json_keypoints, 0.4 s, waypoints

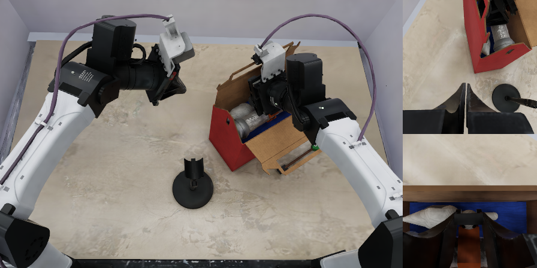R 428 -153 185, 67 41 -62, 55 -84 4, 36. L 390 36 279, 32 -81 -48, -93 -38 1, 0. Camera 13 10 862, 41 -3 -91, 0 -100 3
{"right": {"points": [347.3, -201.6, 258.9, 412.7, -129.2, 183.6, 443.2, -176.0, 185.8]}, "left": {"points": [350.7, 133.7, 336.8, 380.4, 32.1, 279.3, 398.9, 39.6, 279.1]}}

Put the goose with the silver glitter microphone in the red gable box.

{"right": {"points": [341.1, -200.2, 234.8, 403.6, -136.9, 151.7, 425.8, -170.7, 152.4]}, "left": {"points": [350.8, 133.9, 336.6, 380.4, 32.2, 279.3, 398.9, 39.7, 279.1]}}
